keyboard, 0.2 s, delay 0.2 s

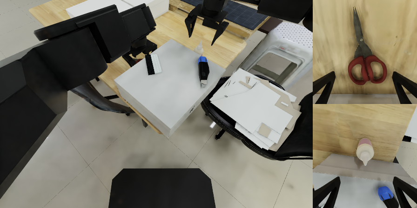R 167 327 472, -1 100 -2, 84 0 -55, 87. L -71 455 481, 0 100 -2, 70 1 71, 96. Base. Camera 473, 0 87 50, 100 1 0

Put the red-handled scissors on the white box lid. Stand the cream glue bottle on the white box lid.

R> w4 e1 L> d1 f1 w1 B 0 0 0.1
